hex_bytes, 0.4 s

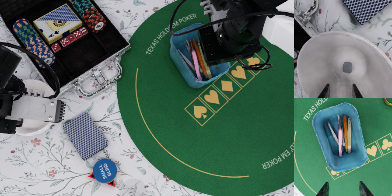R 174 737 383, -6 99 15, 97 2 25, 41. L -213 817 295, 20 94 28, -10 30 -95, 29. Camera 879, 5 93 36, 100 -5 0

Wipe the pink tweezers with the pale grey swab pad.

7FA80080A8047FB7F68ED7FB7F179B81A802801AFC
